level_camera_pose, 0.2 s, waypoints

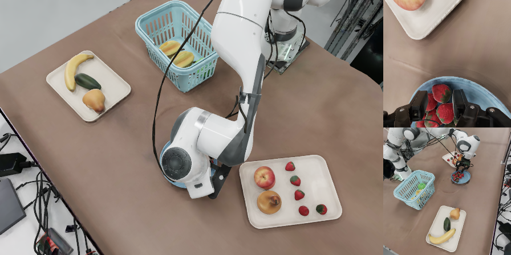R 54 918 328, 25 92 31, -44 39 -81, 36. Camera 966, 0 89 45, 100 0 0
R514729332525592531456539419036

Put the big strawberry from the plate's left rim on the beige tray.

R514732333524592530456538418036
